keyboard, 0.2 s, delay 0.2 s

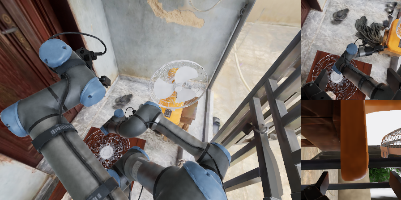R 23 1075 678, 98 -3 17, -3 -100 -1, 87. L -247 486 477, 1 88 47, 100 -2 2, 88. Camera 1153, 0 77 63, 100 0 0

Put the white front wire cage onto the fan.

R> d1 f4 s21 i1 e6 j6
